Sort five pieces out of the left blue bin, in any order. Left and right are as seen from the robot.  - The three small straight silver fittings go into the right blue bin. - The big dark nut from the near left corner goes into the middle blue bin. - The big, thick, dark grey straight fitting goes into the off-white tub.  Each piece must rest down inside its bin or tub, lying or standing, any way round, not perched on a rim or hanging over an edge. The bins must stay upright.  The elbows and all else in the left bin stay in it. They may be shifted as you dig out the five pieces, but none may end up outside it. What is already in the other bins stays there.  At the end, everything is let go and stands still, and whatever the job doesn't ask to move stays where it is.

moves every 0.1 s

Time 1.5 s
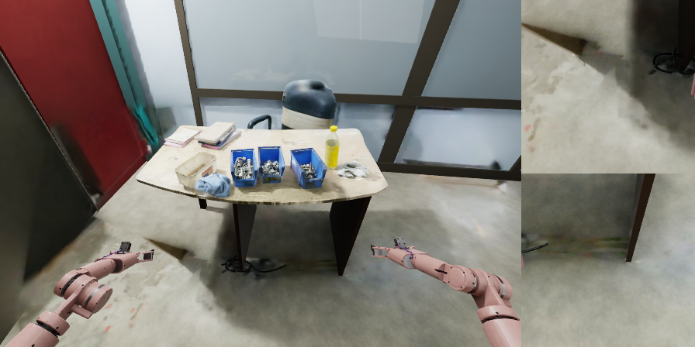C535 R615677387500566575600498502081e618624259 L388680384498567574600502501082e385623257 E500536

L498499500e499500501
R500498501 L493498501499498498500e495499503
R500497501 L485495502497495497500e490498508
R500498500 L479491503497493496500e485497512
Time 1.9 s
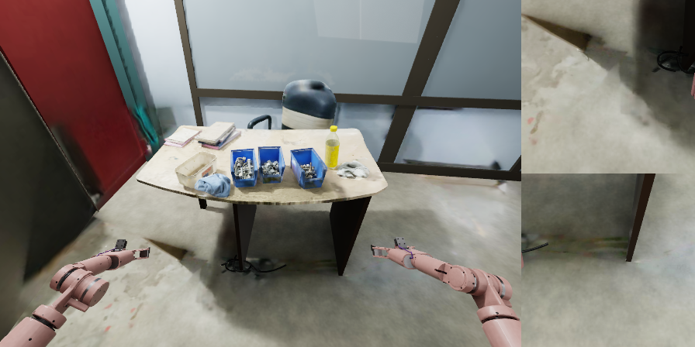C535 R615677387500566575600498502081e618624259 L383678385496570571600500506082e382623260 E500536

L474487504496491495500e481495514
L471482504495490494500e477493519
L470477504495490493500e475490521
L470473502494489492500e473487523
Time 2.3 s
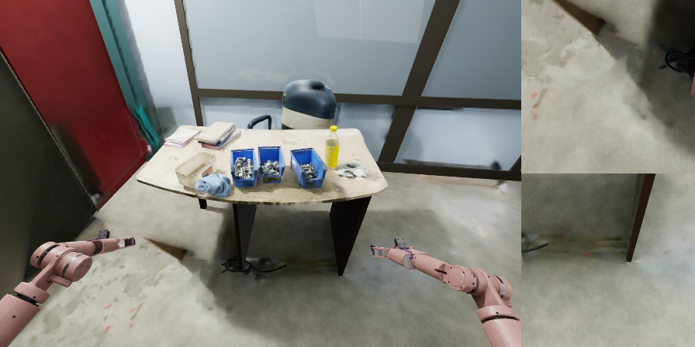C535 R615677387500566575600498502081e618624259 L370670386492576564597491523082e372619268 E500536

L472468500494489492500e471484525
L475462498494489492500e470481525
L477459494493490493500e470477526
L481455491493491494500e470474525
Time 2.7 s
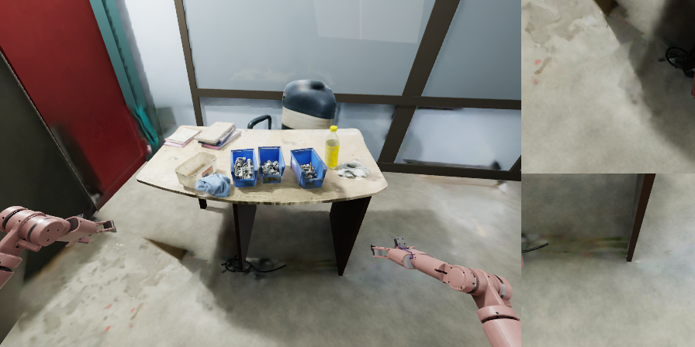C535 R615677387500566575600498502081e618624259 L360654383492584554590483540082e360610279 E500536

L483451487493492495500e471471524
L484451482493493497500e472470521
L486451479493494498500e474468519
L487454474493495499500e477468516
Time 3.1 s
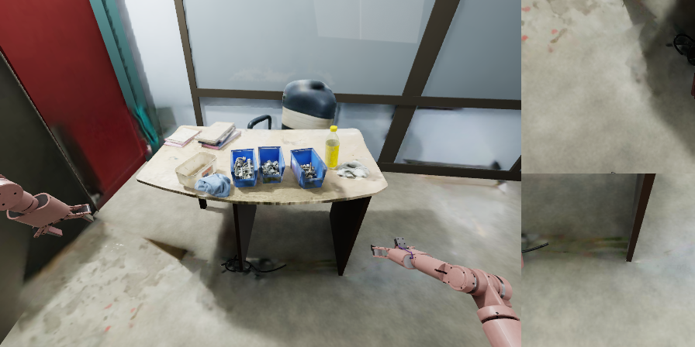C535 R615677387500566575600498502081e618624259 L353634374491590542584484551082e349597289 E500536

L486454472494495501500e479468514
L486457471494496502500e481468512
L484460471494497504500e483469509
L485464473495497505500e486472507
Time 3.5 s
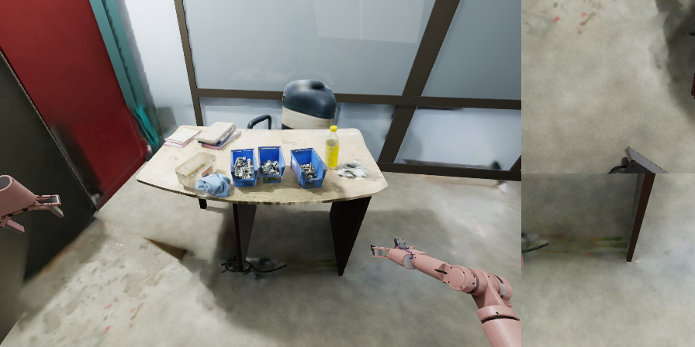C535 R615677387500566575600498502081e618624259 L347616360485593532582493557082e341584293 E500536

L486470476496497504500e488476505
L489476480497498504500e491481502
L492483486498498503500e494486502
L495491492e497492501
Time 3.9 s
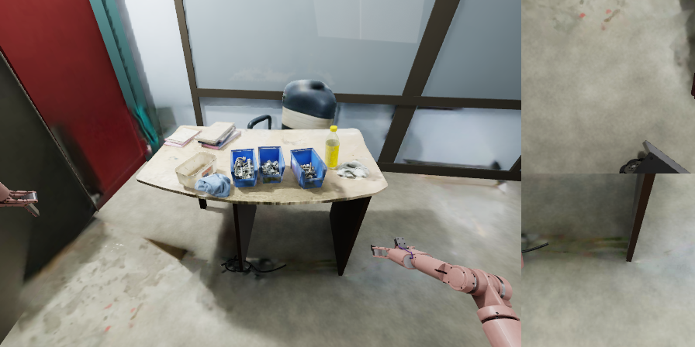C535 R615677387500566575600498502081e618624259 L342606353480594528580499560082e338577295 E500536

L498497497e499498500
hold
hold
hold
hold
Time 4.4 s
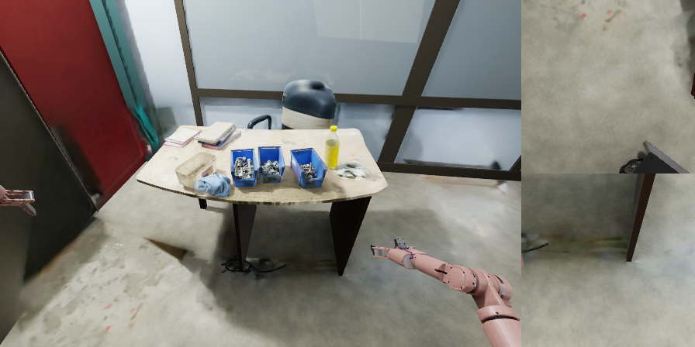C535 R615677387500566575600498502081e618624259 L342606352480594528579499561082e337576295 E505536

E722532
E722532
E677513
E607501
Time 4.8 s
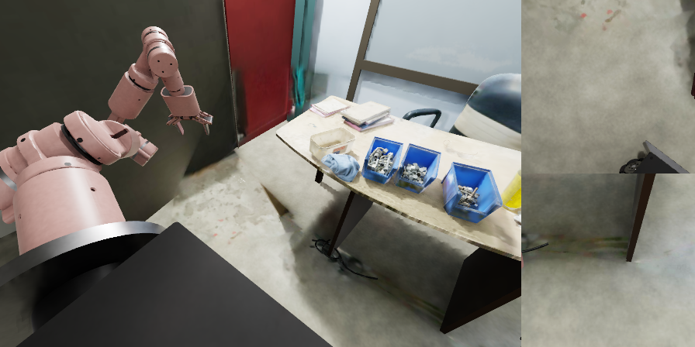C542 R679680285546566559580498440081e602627182 L441609425501594534600499499082e403579383 E538542

E534500
hold
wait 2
B505498497
B510497494
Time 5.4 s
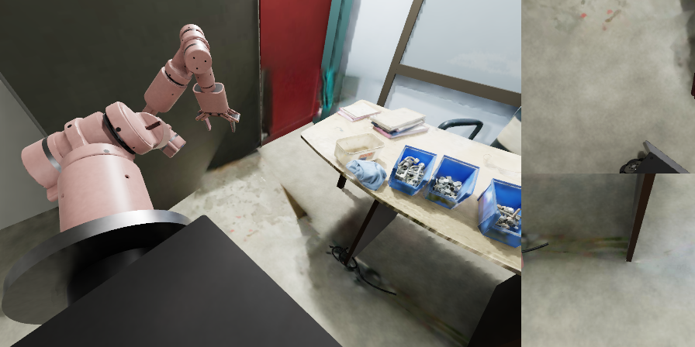C541 R684677262552566554573498431081e597624169 L465606429505594534599499488082e422576391 E544542

B514496491
B518494489
B519494488
B519493487
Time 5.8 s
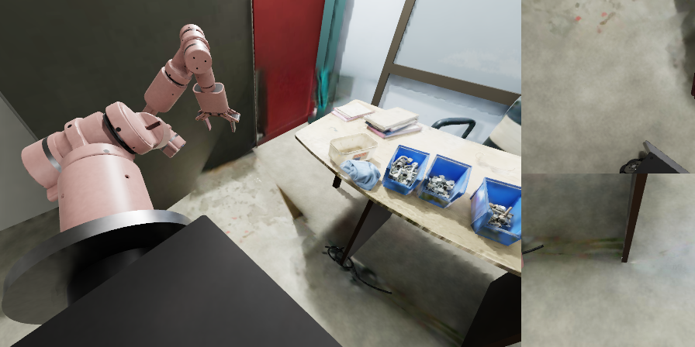C542 R684681263552566554573498432081e596628170 L463610429505594534599499488082e420580391 E544542

B519493487
B519493487
B519494487
B519494487
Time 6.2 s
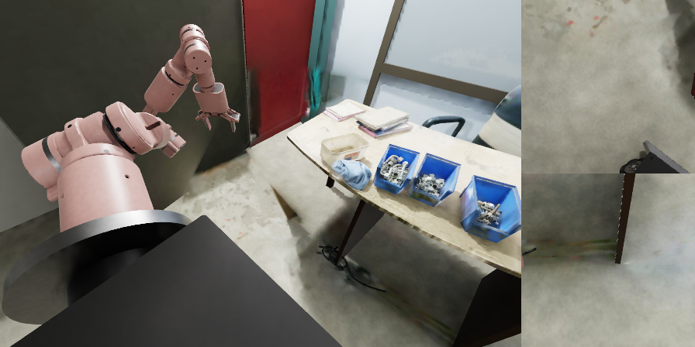C541 R684678262553566553572498431081e596624170 L465606430505594534599499487082e422577392 E544542

B519494487
B519493487
B519493487
B519493487
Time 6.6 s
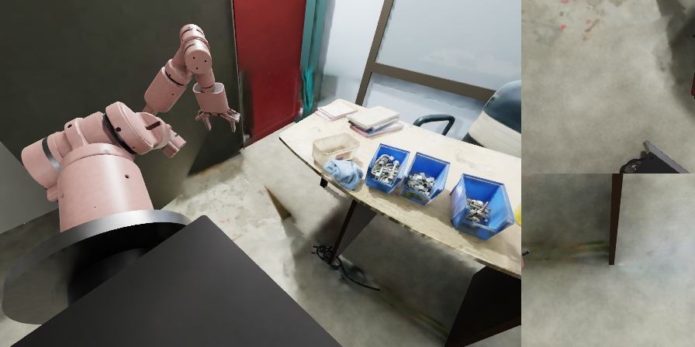C542 R686684259553566553572498430081e597630167 L469612429505594534599499486082e425583391 E544542

B519494487
B519494487
B519494487
B519493487
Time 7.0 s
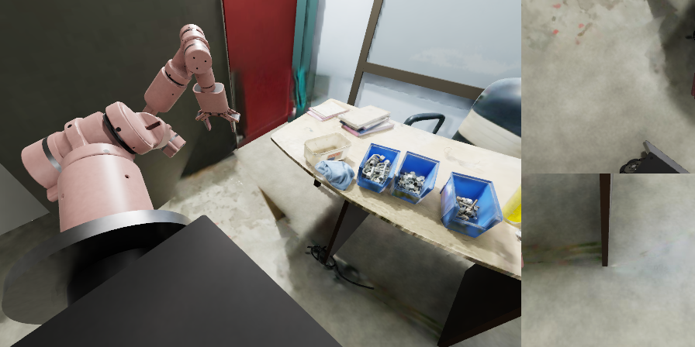C541 R684681265553566553572498431081e595627172 L465609432505594534599499487082e421580395 E544542

B519493487
B519493487
B519494487
B518494487
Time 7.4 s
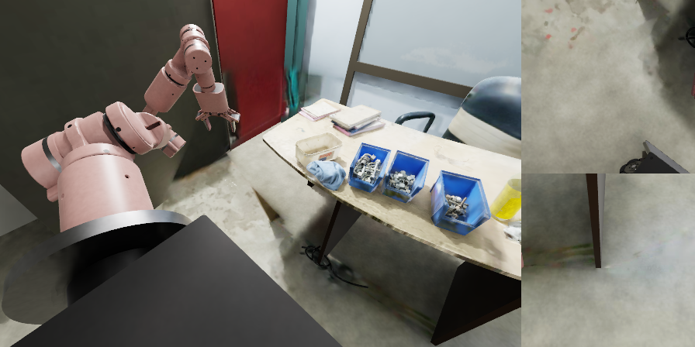C541 R686679264552566554573498431081e598625170 L466607430505594534599499488082e423578392 E544542

B518494487
B518494487
B519493487
B519493487
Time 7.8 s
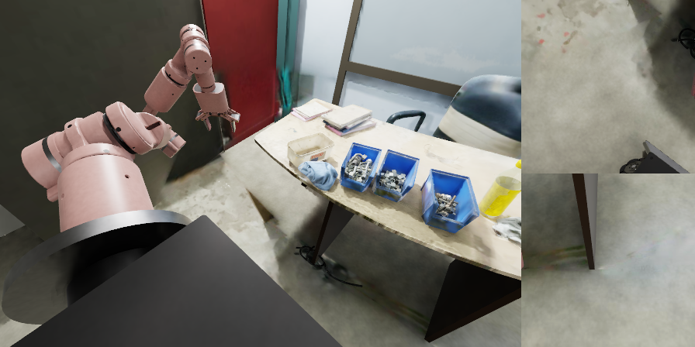C542 R685679260552566554573498432081e598626167 L464607425505594534599499488082e421578387 E544542

B519493487
B519494487
B519494487
B519494487
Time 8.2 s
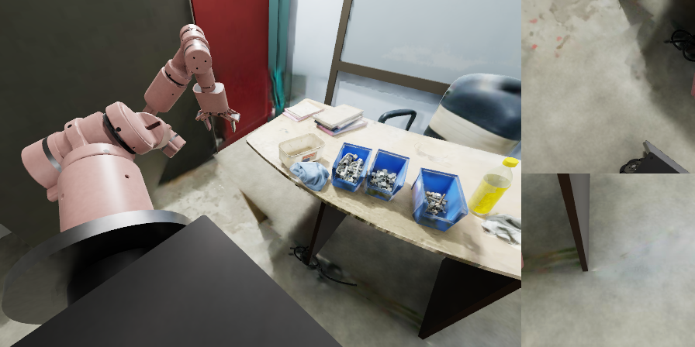C542 R686680266552566553572498431081e598627173 L466609433505594534599499488082e423579395 E544542

B519494487
B519494487
B519494487
B519493488
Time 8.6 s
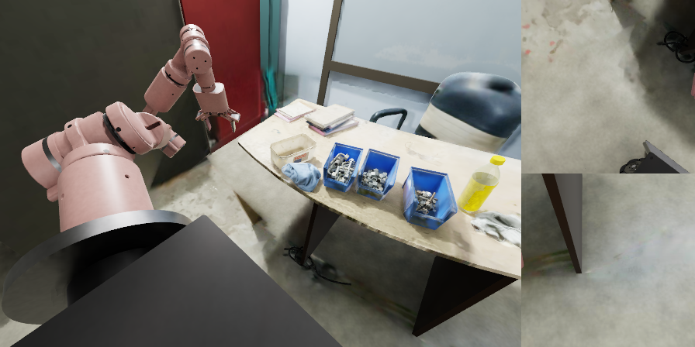C542 R686682261552566553572498431081e598628168 L466610428505594534599499487082e423581390 E544542

B519493488
B519493487
B519494487
B519494487
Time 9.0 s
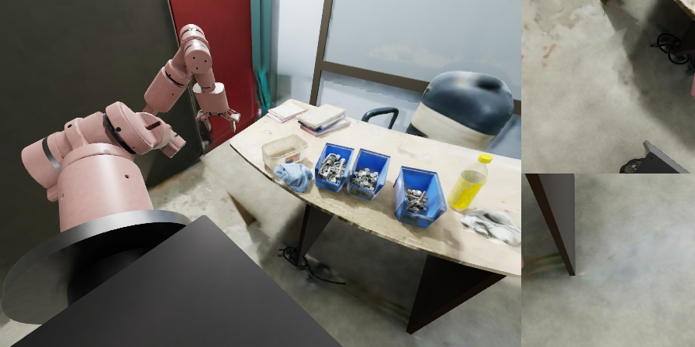C541 R682677261553566552571498430081e593624170 L466606433506594534599499486082e422576396 E544542

B519494487
B519494487
B519494487
B519494487
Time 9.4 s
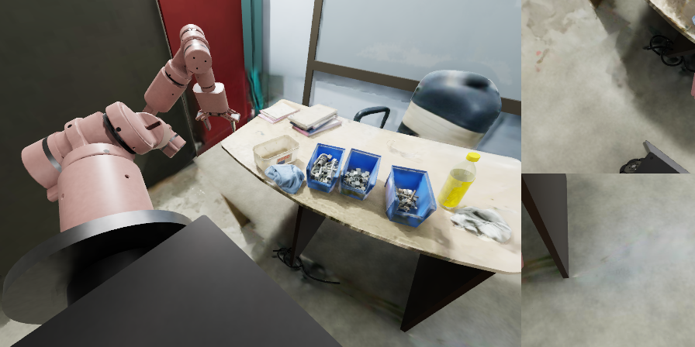C542 R688677262552566554573498431081e600623169 L468605428505594534599499488082e425576390 E544542

B519494487
B519494487
B519494487
B519494487
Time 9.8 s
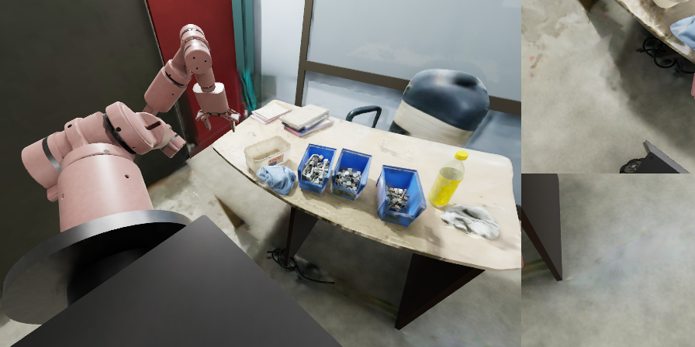C542 R681676258553566553572498431081e593623165 L463605426505594534599499487082e419575388 E544542

B519493487
B519493487
B519493487
B519494487
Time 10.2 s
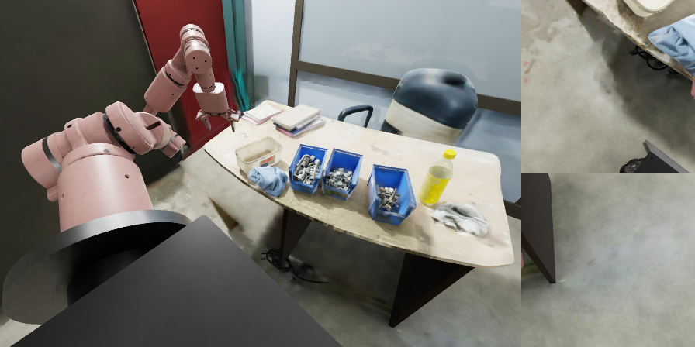C542 R683680262552566553572498431081e595626169 L464608429505594534599499487082e421579392 E544542

B519494487
B519494488
B519494488
B519494487
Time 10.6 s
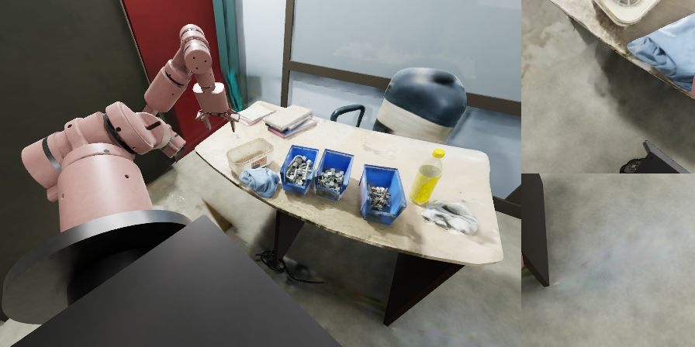C543 R686683257553566553572498431081e597629165 L467611426505594534599499487082e424582388 E544542

B519494487
B519494487
B519494487
B519494487
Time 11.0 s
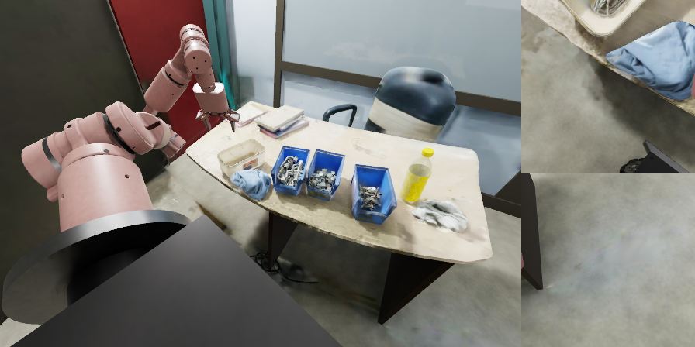C542 R686682263552566554573498432081e599629169 L465611428505594534599499488082e422581390 E544542

B520494487
B520494487
B520494487
B519494487
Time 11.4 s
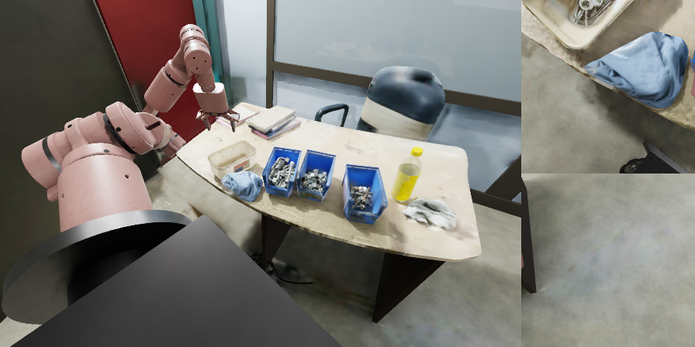C543 R688683254553566553572498431081e599630162 L469611422505594534599499487082e425582384 E544542

B519494487
B519494487
B519494487
B519494488
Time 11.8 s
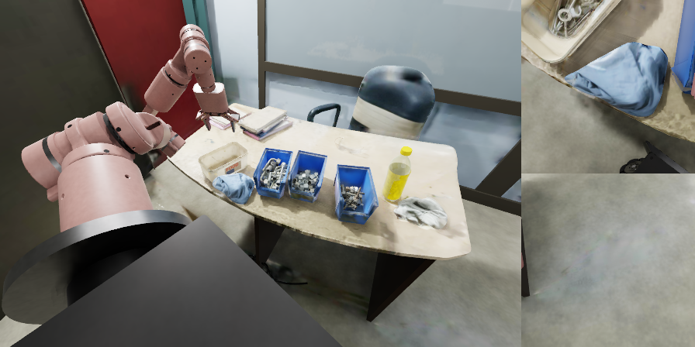C542 R684683263552566554573498431081e597629170 L464611429505594534599499488082e421582392 E544542

B519494488
B519494487
B519494487
B519494487
